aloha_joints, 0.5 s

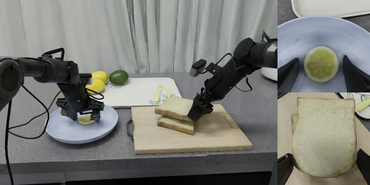R joints 4 87 -67 31 56 -60, 338 -177 76, 30 42 -86, 79 -61 -2, 98. L joints -16 99 -72 -3 37 -1, 408 167 19, 44 -13 -89, -27 -96 0, 71. Camera -273 59 426, 90 -8 -43, -9 -100 0
[-0.277, 1.728, -1.261, -0.048, 0.653, -0.011, 0.72, 0.068, 1.514, -1.177, 0.541, 0.982, -1.053, 1.00]

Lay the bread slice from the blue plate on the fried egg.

[-0.283, 1.719, -1.259, -0.020, 0.648, -0.021, 0.73, 0.063, 1.531, -1.175, 0.565, 0.978, -1.062, 1.00]
